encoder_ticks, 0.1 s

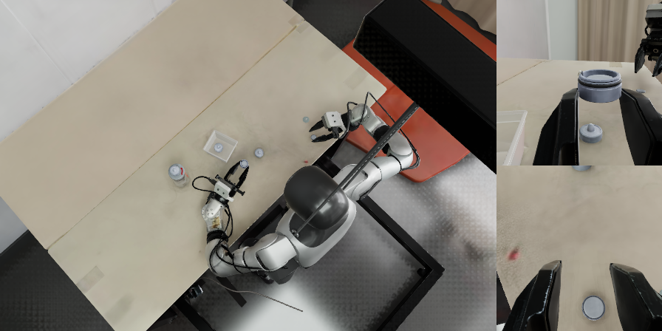R joints 18 -69 -2 9 44 -19 66, 197 -239 53, 40 75 -52, 88 -47 -1, 31. L joints -34 46 -64 21 -66 -44 -50, 265 13 92, 22 -95 20, -97 -23 1, 25. Camera -24 255 1392, 21 -19 -96, -67 -74 0
2250,1267,2029,2152,2548,1836,2804,31,1660,2571,1323,2282,1294,1543,1481,25

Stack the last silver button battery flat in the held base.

2222,1303,2028,2293,2543,1766,2896,32,1660,2571,1323,2282,1294,1543,1481,0
